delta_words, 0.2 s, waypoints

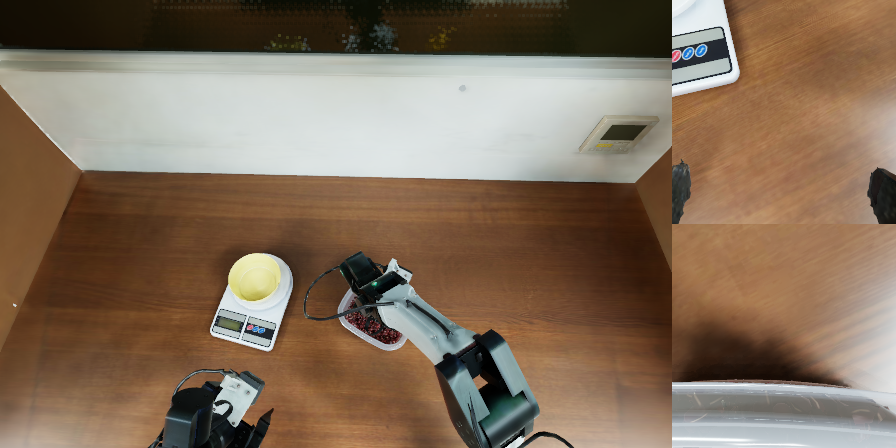R 103 902 293, 17 95 24, 86 -3 -50, 21. L -165 806 85, 32 77 55, 87 -1 -50, 90. Camera 941, 0 87 50, 100 0 0

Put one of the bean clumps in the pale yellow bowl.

R left 3 up 28 away 5 tipaway 3 tipleft 2 close 1 L right 0 tipaway 0 open 1
